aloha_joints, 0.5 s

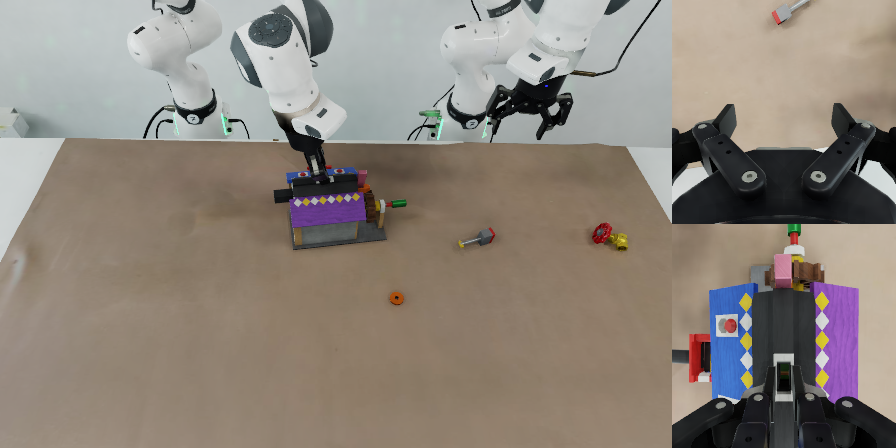R joints 45 -1 -9 -121 15 128 -68, 433 -31 171, -3 25 -97, 99 13 0, 16. L joints 1 -32 -9 -136 -5 105 8, 386 369 252, 0 0 -100, -17 -98 0, 88. Camera 1073 -34 853, -60 3 -80, 2 100 3
[0.017, -0.565, -0.154, -2.378, -0.084, 1.837, 0.145, 1.00, 0.786, -0.011, -0.159, -2.113, 0.255, 2.231, -1.191, 0.18]

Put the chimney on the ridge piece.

[0.039, -0.566, -0.089, -2.425, -0.219, 1.911, -0.048, 0.45, 0.777, -0.025, -0.154, -2.104, 0.248, 2.207, -1.188, 0.35]
